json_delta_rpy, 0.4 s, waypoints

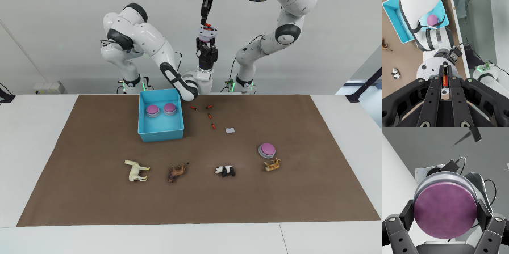R 257 73 482, 2 -5 100, 86 51 1, 79. L 233 55 527, -1 -15 -99, -97 26 -2, 10. Camera 1052 -27 891, -58 3 -81, 2 100 2

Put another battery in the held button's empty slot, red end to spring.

{"right": {"position": {"x": 3.3, "y": 2.5, "z": -2.9}, "rotation": {"roll": 0.4, "pitch": 0.5, "yaw": 0.1}, "grip": 0.45}, "left": {"position": {"x": 8.8, "y": 9.6, "z": -3.7}, "rotation": {"roll": -0.4, "pitch": 1.2, "yaw": -2.0}, "grip": 0.00}}
